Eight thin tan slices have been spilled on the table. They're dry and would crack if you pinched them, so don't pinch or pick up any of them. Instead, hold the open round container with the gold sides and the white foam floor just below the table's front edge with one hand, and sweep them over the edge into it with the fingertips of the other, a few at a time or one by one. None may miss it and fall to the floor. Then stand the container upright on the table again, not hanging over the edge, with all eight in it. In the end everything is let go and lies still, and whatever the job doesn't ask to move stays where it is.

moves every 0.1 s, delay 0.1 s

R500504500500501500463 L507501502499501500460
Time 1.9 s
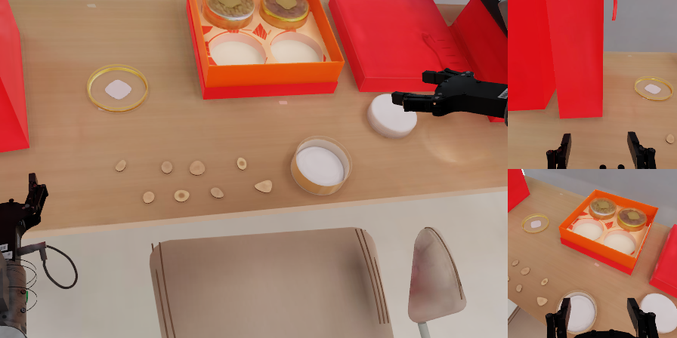C557 R576612360447558561575500566071e661606265 L434643322471526592595500530070e487640188

R499508500500502500463 L514502504497502500460
R498520499499503500475e506494495 L531504508493505499460
R498528498498504499493e508492494 L544504512491507499470
R501542495497505497500 L556503516490509499482
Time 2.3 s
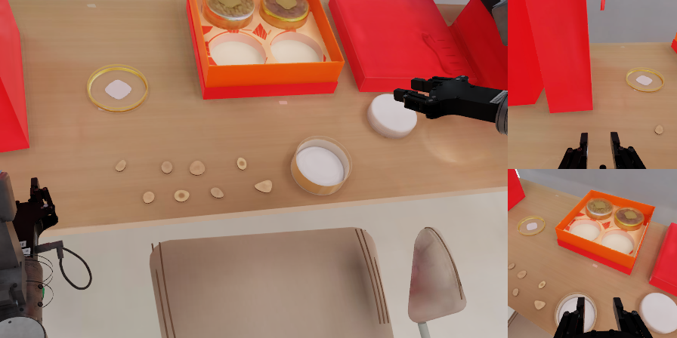C557 R576618360450559564579500562035e661607263 L444646324476535591597502525017e488640190

R499545495497506498500 L561504517489509499492
R498549494497507499500 L563504518488510499500e497499521
R498548496497508499500e496510492 L563505518488510499500e496497526
R498549497496508499500e494510495 L561505518488510500500
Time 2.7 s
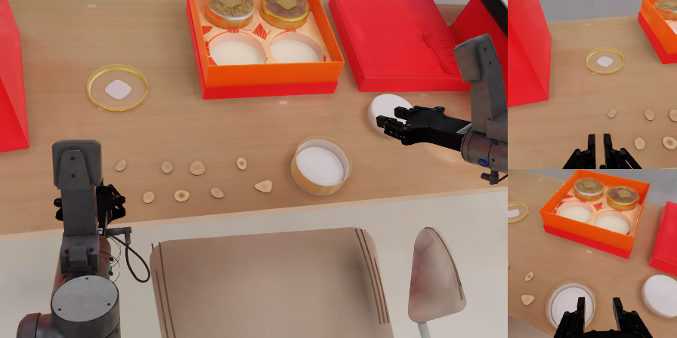C557 R576636360458561568585499553034e659610260 L468649330488551585599504512010e489640198

R498548498497507499500 L562507518488510499500
R497540501498506500500 L557506517489509499500
R496535502497505500500 L553506516490508500500
R497522505498504499500 L537504511493506500500e501493523
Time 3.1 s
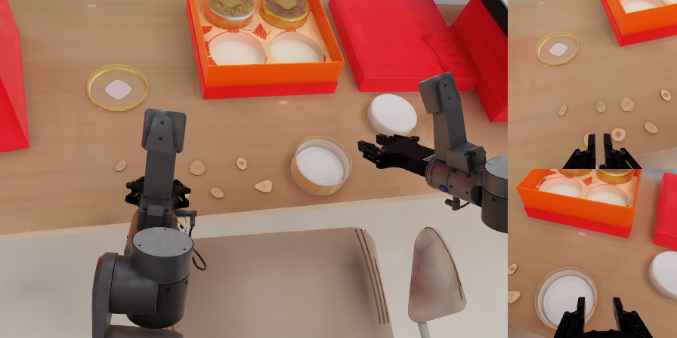C557 R575652360465564569589500545034e656614259 L491653336498565576600503499010e490638209

R497513505 L524502508496504500500e496495516
R498505504 L507501503
R499502501 L504501501
hold
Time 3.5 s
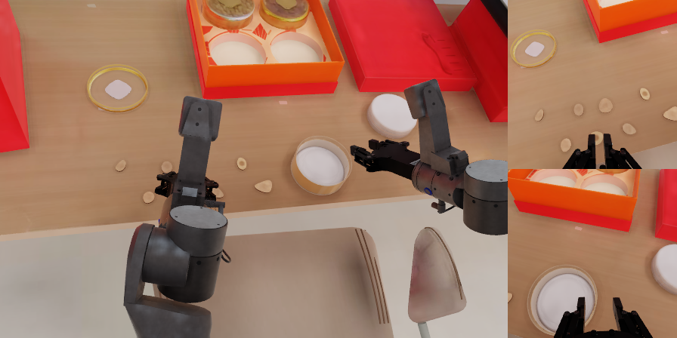C557 R575656361467565569590500544034e654617260 L496654338501567574600503496010e491636214

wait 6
R497503504 L506501503499501500500
R495506508 L512501506498501500500
R494518514 L525502514496502499500
R492528517 L535504519495504499500e496486530
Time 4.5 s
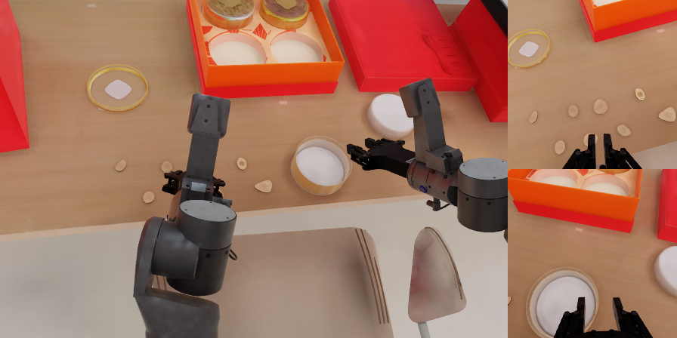C557 R573658364467564569590500544034e652618261 L502655340502570572600502495010e492635219

R494531513 L539504522494505500500e496483534
R495527509 L536503523495504502500
R498520506 L529502517496503501500
R499515503 L520502511497502500500
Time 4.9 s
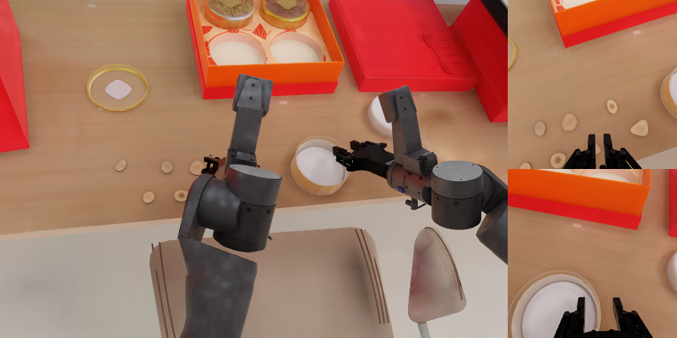C557 R571669369467565569590500544034e648620264 L517656348507575566599501489010e494630229

R500508502 L507501505
R500504500 L503500502e495498503
Le493499501
L497499501
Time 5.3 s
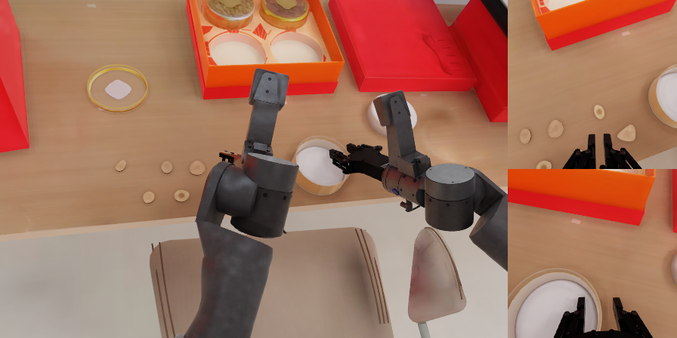C557 R571671369467565569590500544034e647621264 L519657349507576565599501488010e495628232

hold
hold
hold
hold
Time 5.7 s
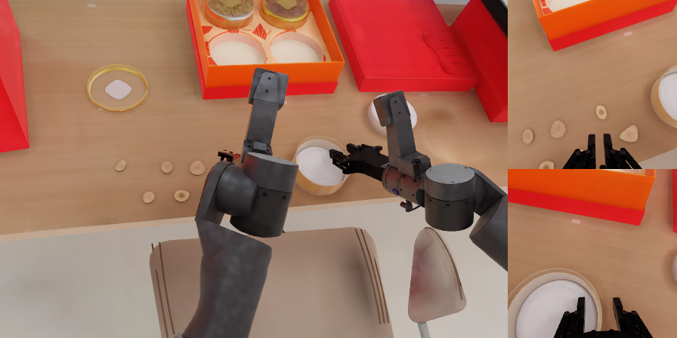C557 R571671369467565569590500544034e647621264 L519657349507576565599502488010e494627232

R500500500500500500466 L500500501
R500500500500500500466 L501500501
R500500500500500500479 L505501503
L509501505499501500500e494493509
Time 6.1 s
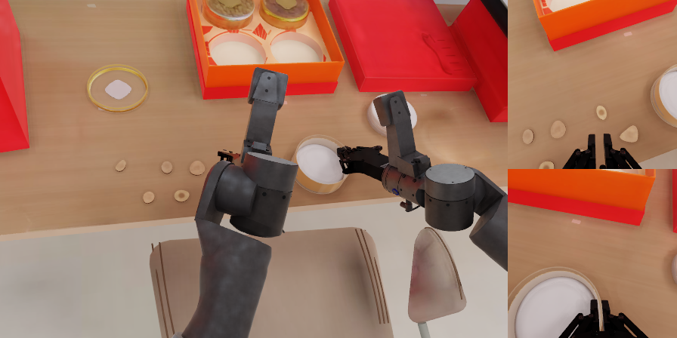C557 R571671369467565569590500544004e647621264 L519657349506576565599501488010e494627234

L513502507498501500500e493489513
L510501509498501501500
L515503509
L520503510498502500500
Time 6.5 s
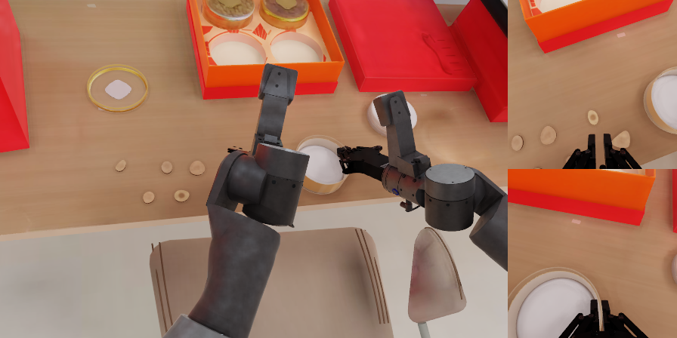C557 R571671369467565569590500544004e647621264 L525658352508577563599500487010e492622238

R500496500 L516504510497502501500e489477522
R500491500 L512503511
R500483496 L507503509499501503500
R501477492 L507505506
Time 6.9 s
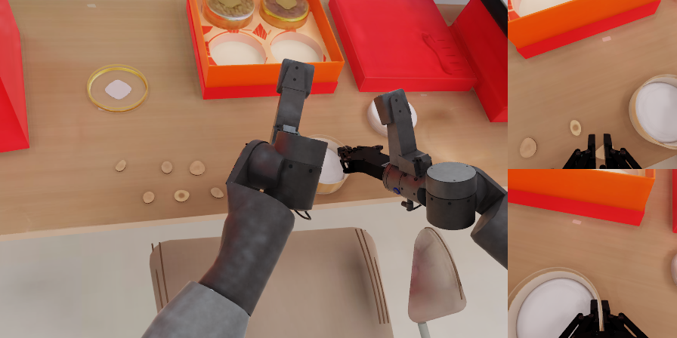C557 R571668368467565569590500543004e648621264 L532660355510580560599499485010e490615245

R501483489 L504502505
R500491489 L502501503499500501500
R500498493 Le495491506
R500499497 L499499502
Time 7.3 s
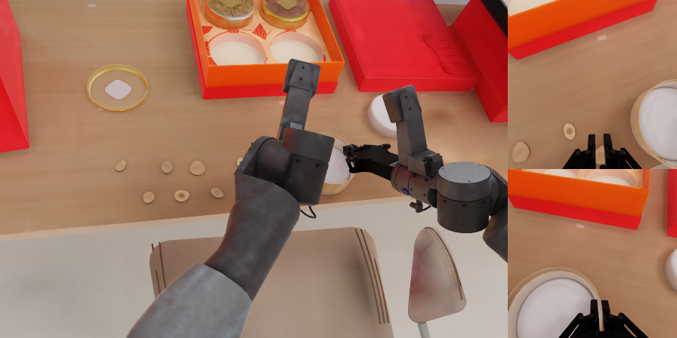C557 R571664365467565569590500544004e649620262 L533661357510580559599499485010e489611248

L498500501
L498501500
hold
hold
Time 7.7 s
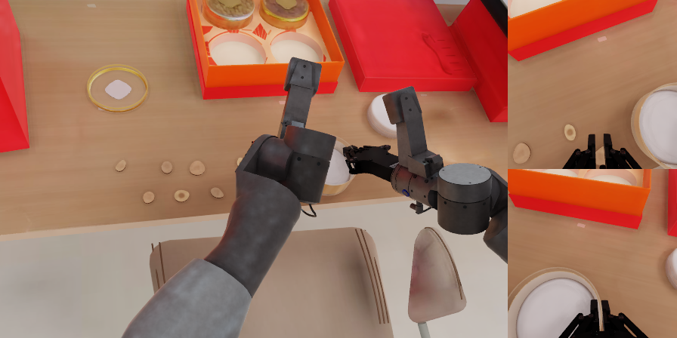C557 R571664365467565569590500544004e650620262 L533661357509580559599500485010e488610249

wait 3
R501500494
R501500488500500501497 L500501500
R502501473499500502497 L500502500
R503502461 L500504500e492492503
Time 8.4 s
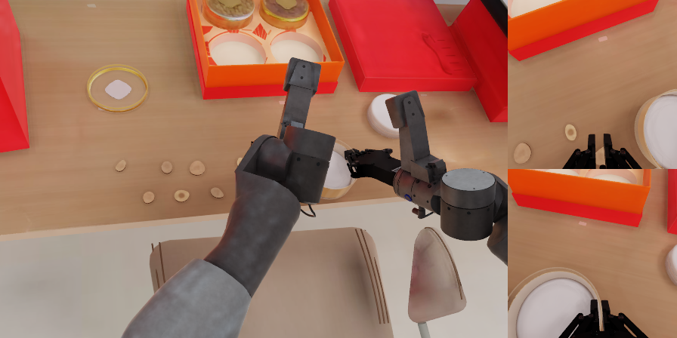C557 R571663360466564569590501543004e652619257 L533661357509580559599500485010e488610249

R503504450498500502497 L500506500e490491504
R503504444498499503497 L496506501
R502509443498499503497 L498508500
R500514444498500502497 L500509500
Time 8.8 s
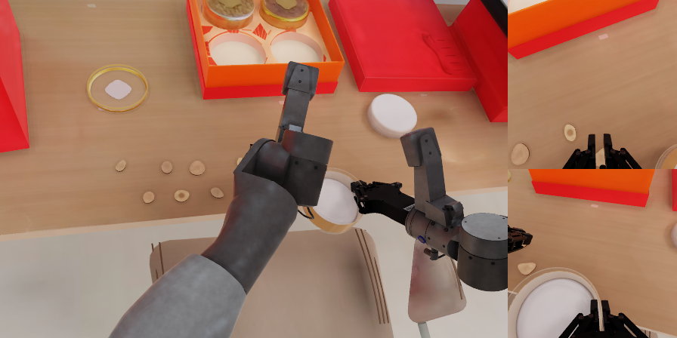C557 R572664340463563568590505544004e657616246 L533663357509580559599500485010e486608250

R488529458497500502497 L500511499
R476542471496500503497 L501512498e497497501
R471548485497500503497 L502513498e498497502
R468547491498500503497 L498512501
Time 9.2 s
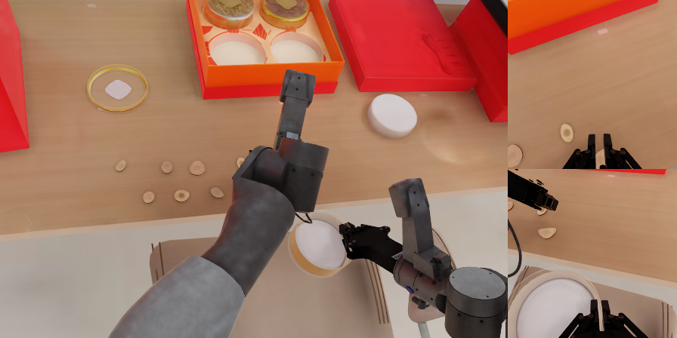C557 R565678327462564566590509543004e655619239 L533668357509580559599499485010e486608250

R466545495499500503497 L499512500
R463543498499500504497 L501512499
R464525511499500503497 L503512499
R465509522 L502513499
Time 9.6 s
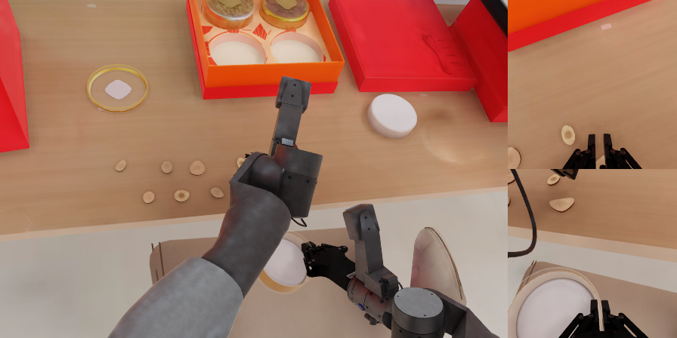C557 R552695327460565565589513543004e643628241 L532672357509580559599500485010e486608250

R470496527 L502511498
R476495522 L502510498
R482496516 L503507499
R485497513 L503506499e499496502
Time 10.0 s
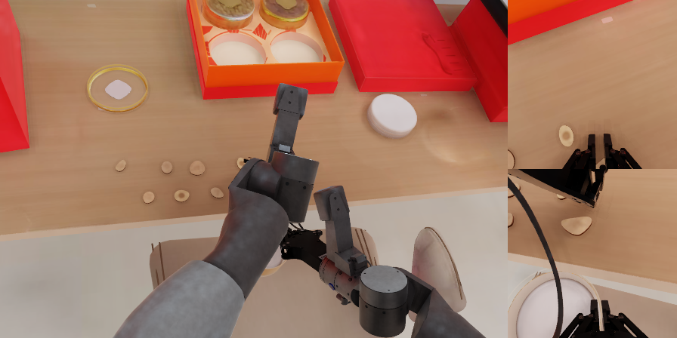C557 R543693335459564565589513543004e634633246 L532675357509580559599500485010e487608250

R492498507 L503504499e498496502
R496498503
hold
hold
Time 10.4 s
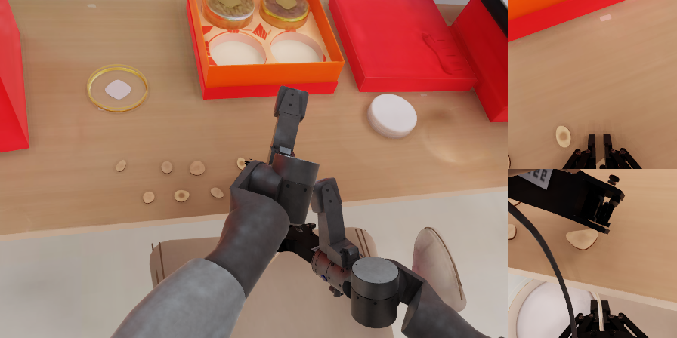C557 R541693337459564566589513543004e632634248 L533676357509580559599500485009e487607251

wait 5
L500501499
L500502499
L500502499
L500502499
L500502499
L500502499
L500502499
L500502499
L500502499
L500502499
L500502499
L500502499
L500502499
L500502499
L500502499
L500501498
L500499496
L499500493
L498502491
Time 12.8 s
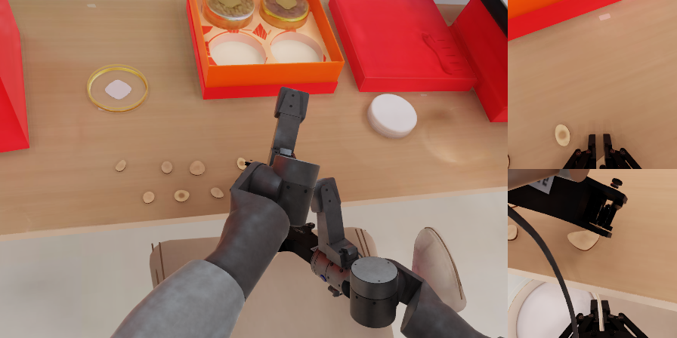C557 R541693337459564565589513543004e632634248 L533676356509580559599500485009e485608250

L497502485
L497501479
L496501472
L496501468
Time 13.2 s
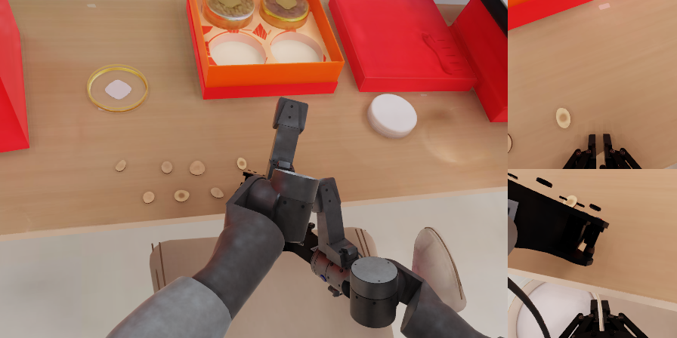C557 R541693337459564565589513543004e632634248 L532676348509580559599500485009e480612245

L495501466
L496501465
L497501474
L498501483
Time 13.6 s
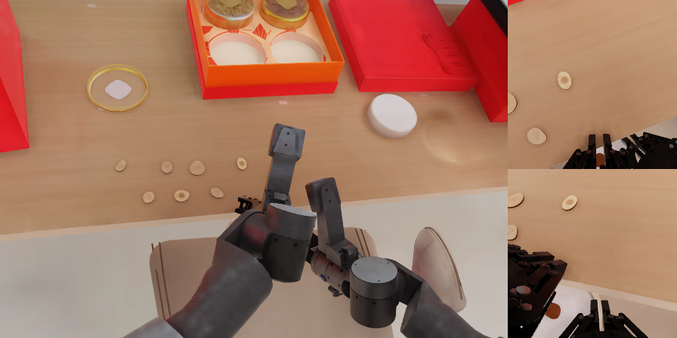C557 R541693337459564565589513543004e632634248 L530676336509580559599500485009e473616238

L498495492
L499485498
R493500499 L490477510501496500500
R486500497 L478473520501492500500
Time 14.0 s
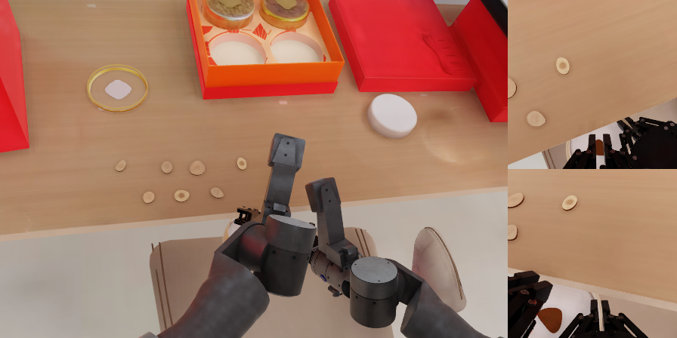C557 R540693337459564566589513543004e630635248 L528674333508581557599500486009e471616237

R471500494 L461481536500488500500
R460500492 L450492545499485500500e505481520
R463498493 L457505536499487501500
R474498496 L472511525501491501500
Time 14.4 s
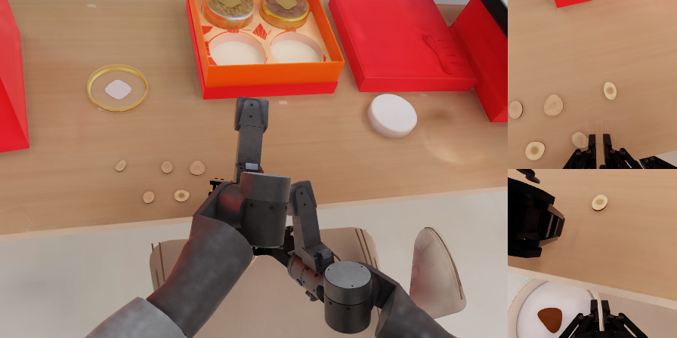C557 R527693334459564565589513543004e623637248 L512672347498583556600500504009e473613241

R489499499 L489508512501496500500
R496500500 L495500505
L500494504
L500494504
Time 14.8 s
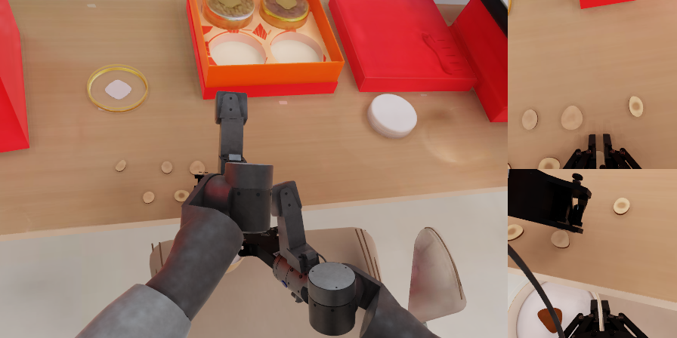C557 R525693334459564565589513543004e619638249 L510676349496583556600500507009e474612243

L500494504
L500494503
L500496502
L500497502
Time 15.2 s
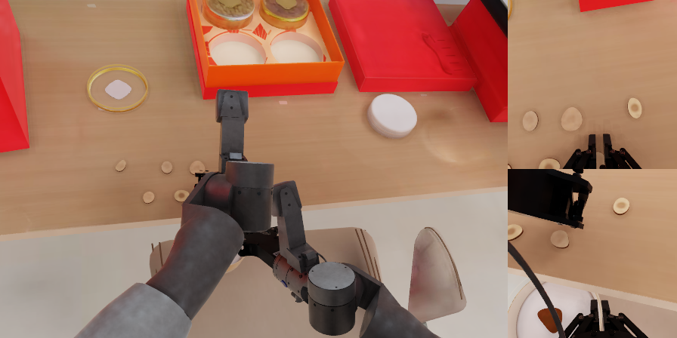C557 R525693334459564565589513543004e619638249 L510674350496582557600500507009e474611243

L499499501
hold
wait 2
L500504499
L500507498
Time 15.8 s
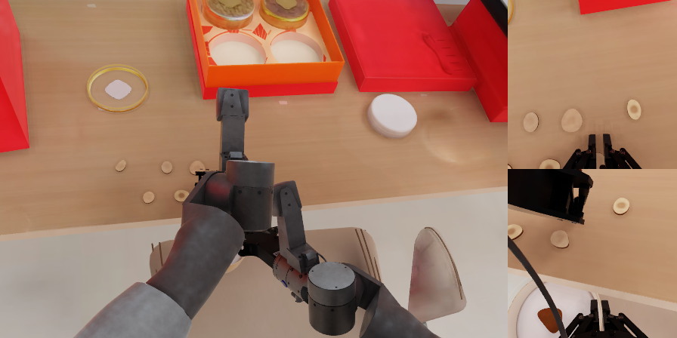C557 R525693334459564565589513543004e619638249 L510674350496582557600500507009e474612243

L501509493
L501508489
L501505483
L502503478
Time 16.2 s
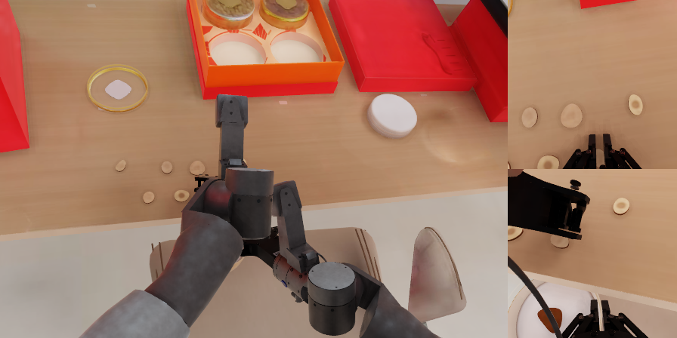C557 R525693334459564565589513543004e619638249 L510676347496582557600500507009e473614241

L504502475
L504502474
L504502474
L504503474
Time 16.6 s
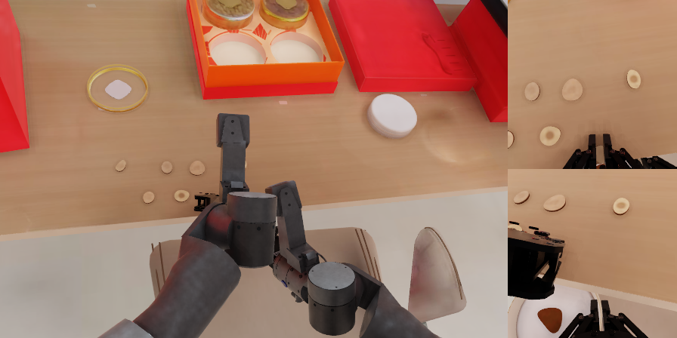C557 R525693334459564565589513543004e619638249 L510676337496582557600500507009e469617235

L504502479
L503502484
L501495491
L501489495
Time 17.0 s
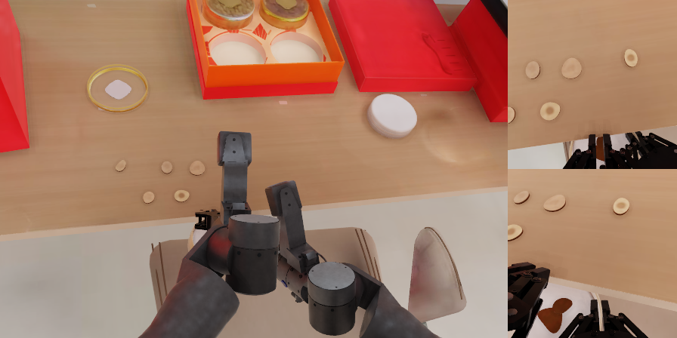C557 R525693334459564565589513543004e619638249 L511676331496582557600500507009e466618232

L505483510502507500500
L509480524505514500500
L512484544509522500500
L516490558511527500500
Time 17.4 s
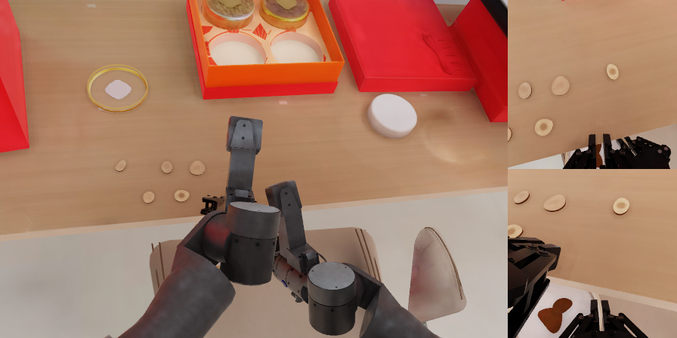C557 R525693334459564565589513543004e619638249 L517668340510577563599497487009e467613236

L514501563506517501500
L514508563502506502500
L515514546
L506518529
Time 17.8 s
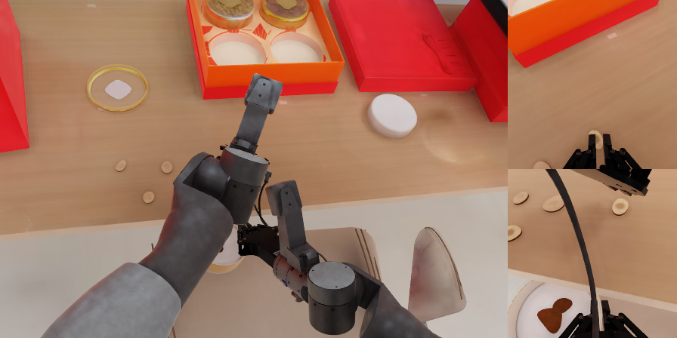C557 R525693334459563566589513543004e619638249 L524670364521573565596499471009e474604248

L500514512
L500505504
hold
hold
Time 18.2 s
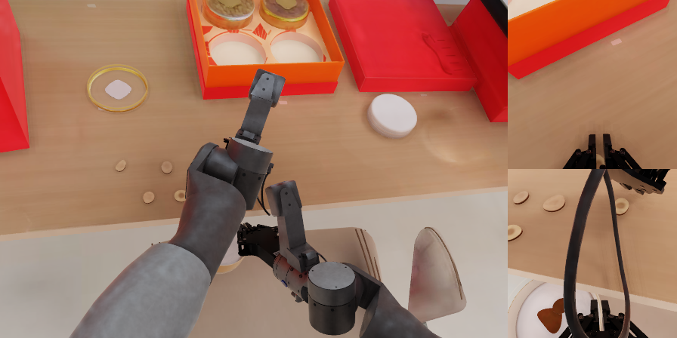C557 R525693334459564565589513543004e619638249 L524674367519574565596500472009e482603252

hold
hold
L500504499
L499508498
L498508493
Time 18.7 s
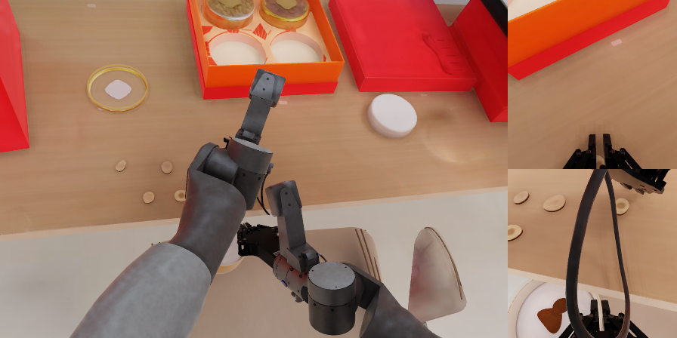C557 R525693334459564565589513543004e619638249 L524674367519573565596500472009e481603252

L498507490
L496504484
L495503479
L494503474
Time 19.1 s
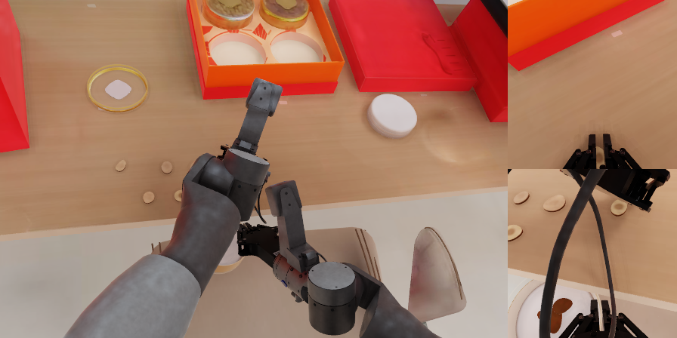C557 R525693334459564565589513543004e619638249 L522676362519573565596501472009e476605248

L493503471
L493503470
L493502471
L494502471
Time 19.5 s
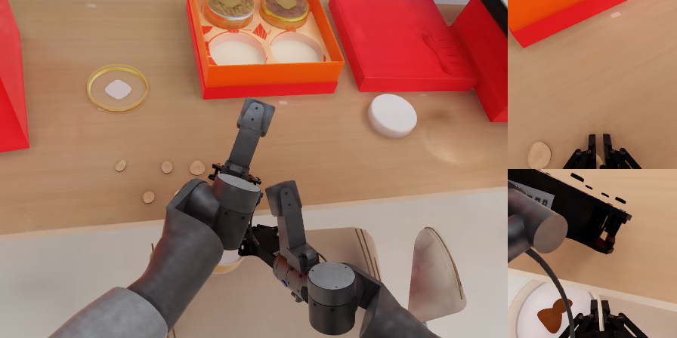C557 R525693334459564565589513543004e619638249 L519676351519573565596500472009e467609241

L493502471
L493502471
L493502471
L493502471
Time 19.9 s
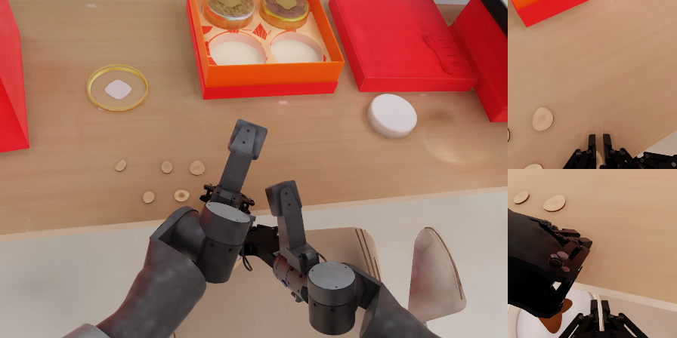C557 R525693334459564565589513543004e619638249 L516676341519573565596500472009e459611233

L493502470e486509475
L495502477e490508479
L497502484
L498495491
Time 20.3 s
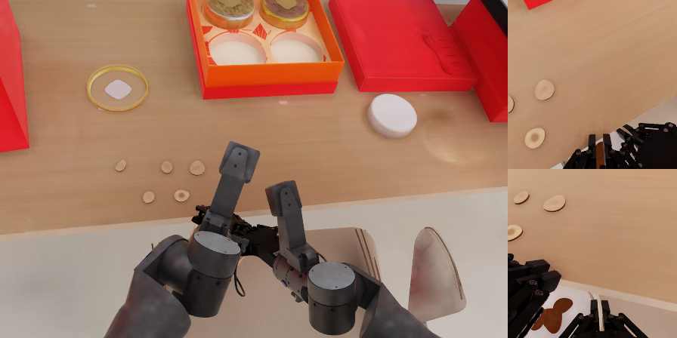C557 R525693334459564565589513543004e619638249 L514676332519573565596500471009e454613226

L498489495
R493500498 L489482507498494500500
R486500497 L478478517496488500500
R471500494 L463485533494481500500
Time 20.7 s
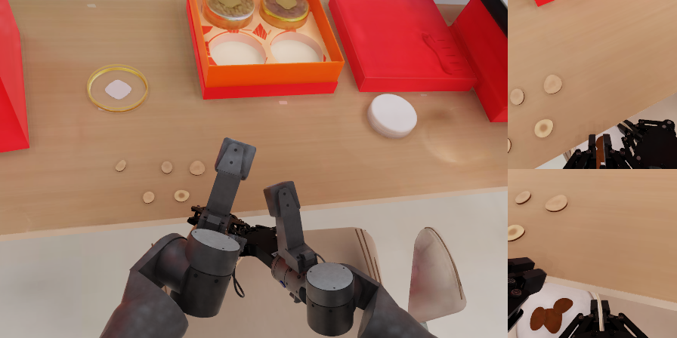C557 R522693333459564565589513543004e616639249 L509670333514576564598499480009e456612228

R461500493 L451497543492477501500
R464499494 L459510534493480501500
R475498497 L475517522495486500500e525503518
R489499500 L491514508497493500500
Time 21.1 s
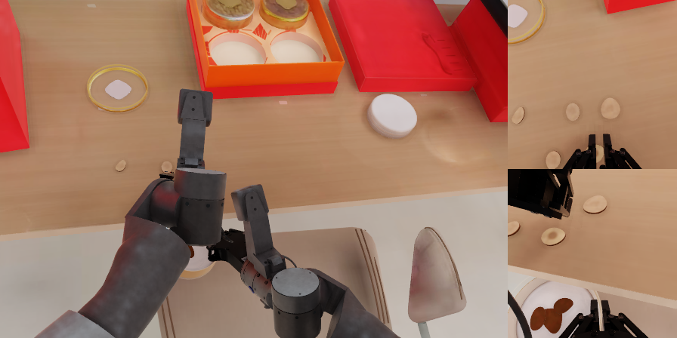C557 R510693331459564565589513543004e608640249 L494672347496581558600500506009e463612236

R496500500 L498506501498498500500
L501502499
hold
hold
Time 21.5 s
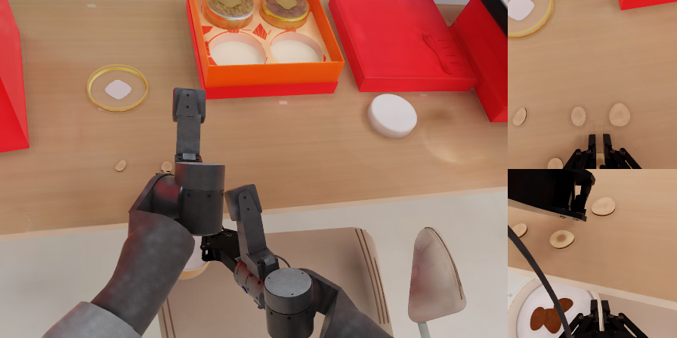C557 R509693331459564565589514543004e606640250 L494674347495582557600500508009e466613237

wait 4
L500504499
L500508498
L500508493
L500507489
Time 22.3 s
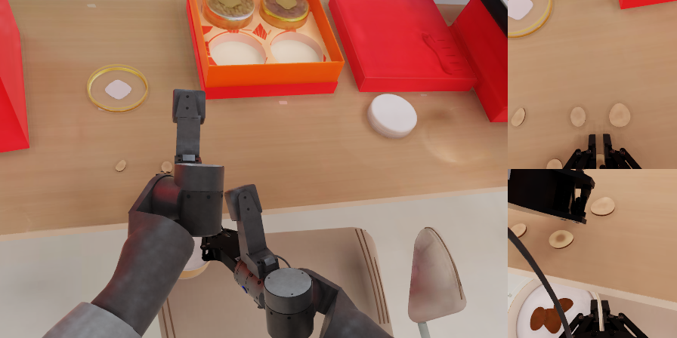C557 R509693331459564565589513543004e606640250 L494675347496582557600500508009e465613236

L501504484
L502503479
L503502475
L503502474
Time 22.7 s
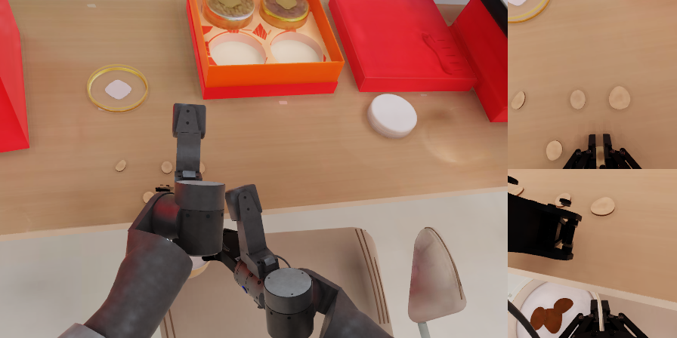C557 R509693331459564565589513543004e606640250 L494676339495582557600501508009e462616231

L503502473
L503502473
L502502479
L502502485
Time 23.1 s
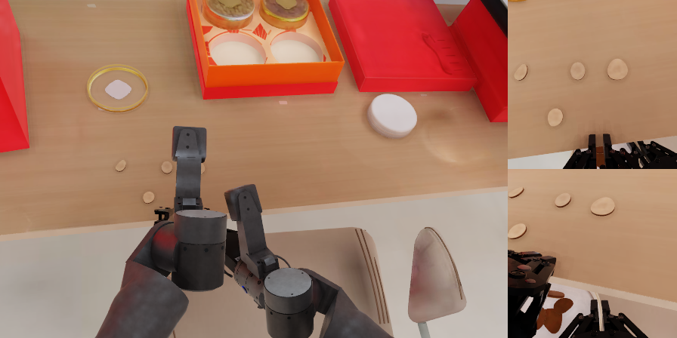C557 R509693331459564565589513543004e606640250 L495676330495582557600500507009e459618225

L500495491
L500488495e501504495
L502482510500503500500e502497506
L505482522500507499500
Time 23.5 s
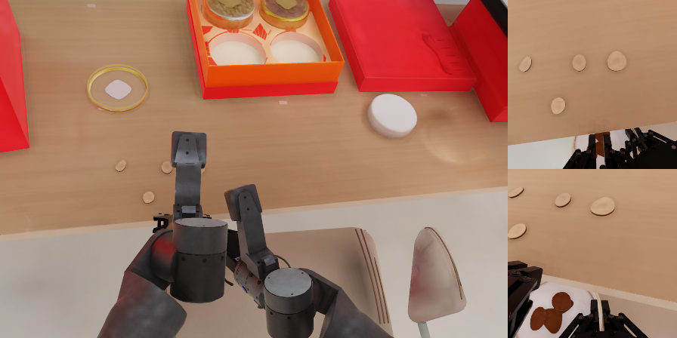C557 R509693331459564565589513543004e606640250 L496673329497583556600500506009e459617226

L507483545501513500500
L506488560501516501500
L505498565500510501500
L505505565500503501500
